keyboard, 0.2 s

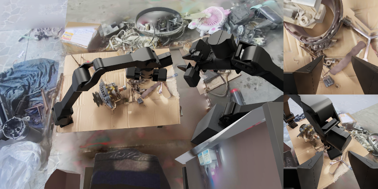R 150 657 412, -69 62 36, 47 1 88, 42. L 15 901 475, -3 98 21, 100 4 -8, 47. Camera 990, -1 92 39, 100 1 0

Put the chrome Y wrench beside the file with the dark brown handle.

R> x1 L> d59 f33 s2 i8 e4 l3
